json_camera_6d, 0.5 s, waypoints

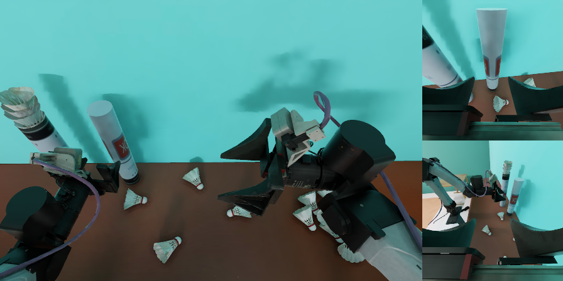R 27 61 395, -99 -10 3, 10 -75 65, 87. L -288 56 559, 9 -76 65, 99 10 -2, 86. Camera 703, 4 -64 -77
{"right": {"position": [0.027, 0.061, 0.395], "rotation": [0.046, -0.651, -0.758, 0.097, -0.752, 0.652], "gripper": 0.087}, "left": {"position": [-0.288, 0.056, 0.559], "rotation": [0.049, -0.646, -0.762, 0.995, 0.098, -0.019], "gripper": 0.086}}

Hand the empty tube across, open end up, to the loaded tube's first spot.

{"right": {"position": [0.027, 0.061, 0.395], "rotation": [0.045, -0.651, -0.758, 0.095, -0.752, 0.652], "gripper": 0.087}, "left": {"position": [-0.278, -0.013, 0.620], "rotation": [0.049, -0.648, -0.760, 0.995, 0.099, -0.020], "gripper": 0.087}}
